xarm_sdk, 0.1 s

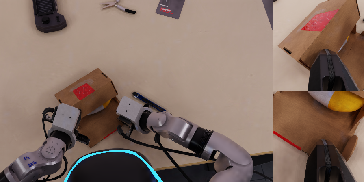R 297 -16 12, 38 65 -65, 87 -50 1, 0. L 304 94 84, 79 -32 -53, -44 -89 -12, 0. Camera 30 -26 815, 40 -5 -92, -13 -99 0
right.set_servo_cartesian([297.3, -16.0, 12.3, 179.2, -49.3, 60.7])
right.set_gripper_position(0)
left.set_servo_cartesian([304.2, 94.2, 84.4, -167.2, -57.2, -37.4])
left.set_gripper_position(0)

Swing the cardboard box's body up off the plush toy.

right.set_servo_cartesian([292.8, -18.0, 6.9, 181.3, -47.3, 59.4])
left.set_servo_cartesian([334.3, 111.4, 106.2, -167.5, -58.7, -36.2])
